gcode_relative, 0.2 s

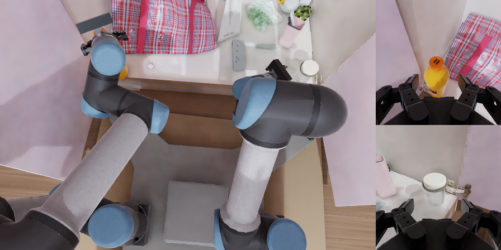R 599 -340 115, 47 -77 -44, -85 -52 0, 85. L 558 343 338, 65 36 -66, 49 -87 0, 70. Camera 50 36 1042, 32 2 -95, 8 -100 0

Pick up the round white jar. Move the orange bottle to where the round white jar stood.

T1 G91 G1 X5.4 Y-2.0 Z-6.8 A-1.0 B-0.6 C-0.3 S85.0
T2 G91 G1 X3.9 Y1.9 Z-1.6 A0.3 B-0.7 C1.0 S70.0
